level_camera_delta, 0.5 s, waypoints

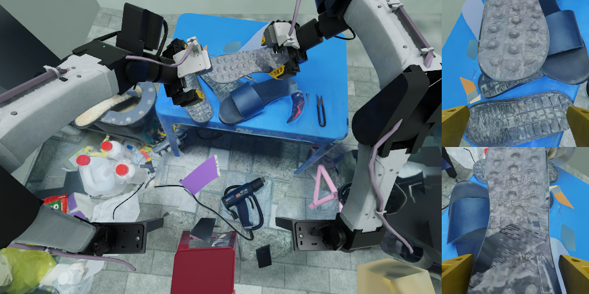R 137 469 391, -70 72 1, -26 -27 93, 80. L -67 471 332, 57 73 37, 26 27 -93, 94. Camera 609, 0 96 28, 100 -1 0

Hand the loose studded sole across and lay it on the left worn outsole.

R500500500500500500458 L596502530505501500500
